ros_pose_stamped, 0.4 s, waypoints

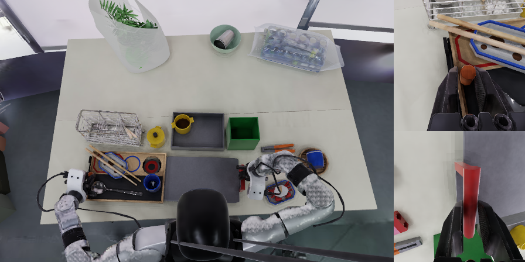R 208 -149 76, 3 33 -94, 6 94 34, 15. L 235 381 64, 78 -18 -61, -23 -97 -1, 17. Camera -26 20 1103, 37 -1 -93, -3 -100 0
right_pose: {position: {x: 0.2082, y: -0.1490, z: 0.0764}, orientation: {x: 0.030, y: 0.985, z: 0.170, w: 0.009}}
right_gripper: {position: 0.0151}
left_pose: {position: {x: 0.2353, y: 0.3806, z: 0.0638}, orientation: {x: 0.890, y: -0.104, z: 0.442, w: 0.048}}
left_gripper: {position: 0.0169}

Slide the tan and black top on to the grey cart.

right_pose: {position: {x: 0.2083, y: -0.1457, z: 0.0754}, orientation: {x: 0.034, y: 0.984, z: 0.173, w: 0.007}}
right_gripper: {position: 0.0000}
left_pose: {position: {x: 0.2298, y: 0.3218, z: 0.0603}, orientation: {x: 0.882, y: -0.133, z: 0.446, w: 0.073}}
left_gripper: {position: 0.0107}
